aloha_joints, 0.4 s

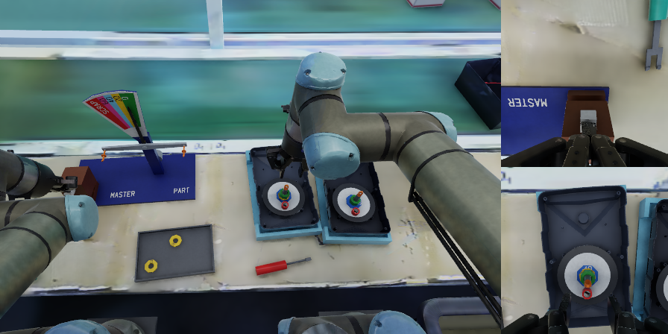R joints 91 -102 123 -112 -90 183, 376 -133 176, 0 0 -100, -1 -100 0, 43. L joints 95 -104 144 -151 -91 2, 372 438 112, 34 3 -94, -7 100 0, 1. Camera 4 1 799, 53 -5 -85, -3 -100 4
[1.652, -1.807, 2.512, -2.638, -1.582, 0.027, 0.01, 1.591, -1.773, 2.146, -1.953, -1.570, 3.189, 0.49]

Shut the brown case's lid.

[1.656, -1.815, 2.581, -2.725, -1.586, 0.031, 0.00, 1.591, -1.773, 2.146, -1.953, -1.570, 3.189, 0.48]
